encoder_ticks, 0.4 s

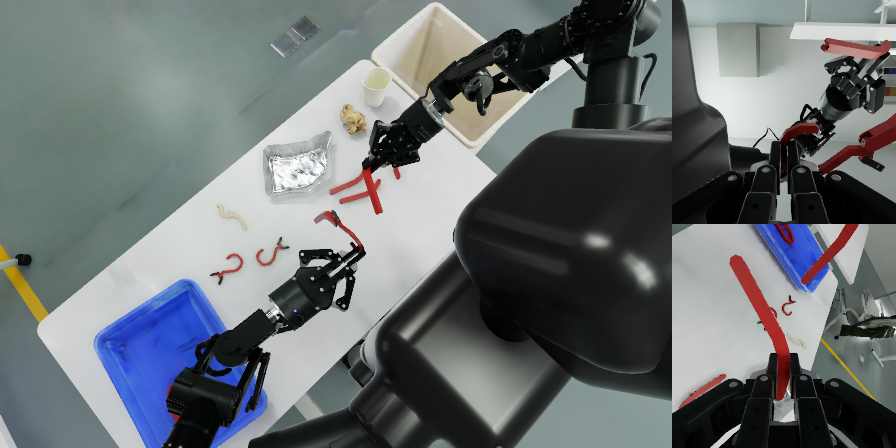R joints 108 -48 -54 103 22 31 4, 321 -118 312, 17 77 -61, 66 38 65, 13. L joints -61 60 6 -117 112 31 -34, 192 46 400, -6 -99 -10, 100 -6 -1, 8. Camera 112 169 1121, 19 -18 -96, -67 -74 0
3276,1500,1433,3218,2300,2402,2091,13,1351,2726,2119,711,3319,2398,1665,8

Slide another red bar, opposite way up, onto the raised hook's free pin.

3173,1483,1483,3222,2319,2477,2223,0,1378,2725,2089,712,3322,2384,1660,0
